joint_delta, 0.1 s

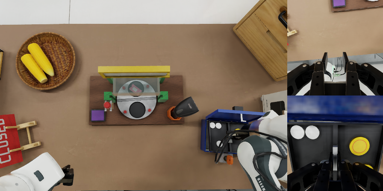R joints -45 -16 44 -142 21 119 -9, 407 -349 72, -16 14 -98, -8 -99 -13, 9. L joints 8 -39 -22 -130 -14 94 0, 342 264 303, 0 0 -100, -11 -99 0, 35. Camera 484 11 870, 13 1 -99, -1 -100 -1

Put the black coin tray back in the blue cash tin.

R504476509469504552510491 L500500500500500500500501
